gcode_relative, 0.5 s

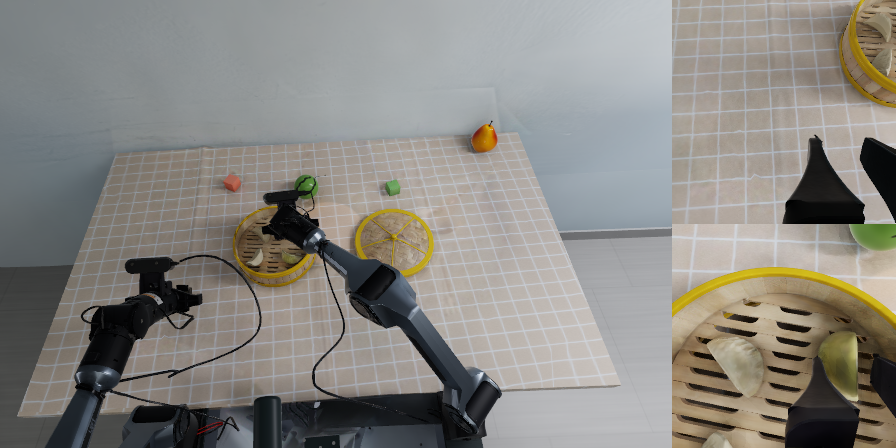R 469 59 51, 46 3 -89, 9 -100 1, 40. L 248 292 167, 56 -2 -83, -2 -100 0, 34. Camera -89 -42 933, 54 -2 -84, -6 -100 -2

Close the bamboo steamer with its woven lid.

T1 G91 G1 X-18.1 Y-51.1 Z37.5 A0.0 B0.5 C4.8 S41.5
T2 G91 G1 X0.0 Y0.0 Z0.0 A0.0 B0.0 C0.0 S34.5
